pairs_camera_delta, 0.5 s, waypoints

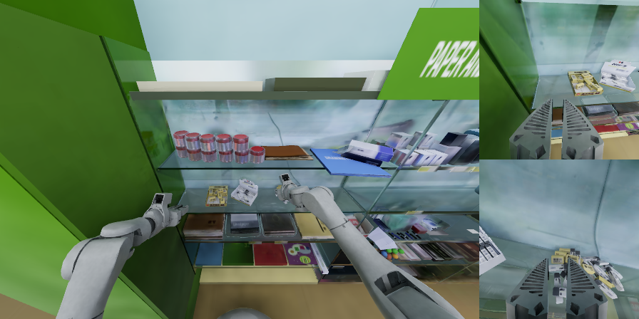R 255 187 832, 7 13 99, 96 -26 -4, 46. L -279 238 670, 8 11 99, 100 5 -8, 25. Base. Camera 638, 0 -87 -50

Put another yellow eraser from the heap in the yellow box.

R: position x=+4 y=+11 z=+36 rotation rx=+4.9 ry=-0.6 rz=-0.3 grip=+1 | L: position x=+0 y=+0 z=+0 rotation rx=-0.1 ry=-0.1 rz=+0.0 grip=+1 | base forward=+0 left=+0 turn_left=+0.0
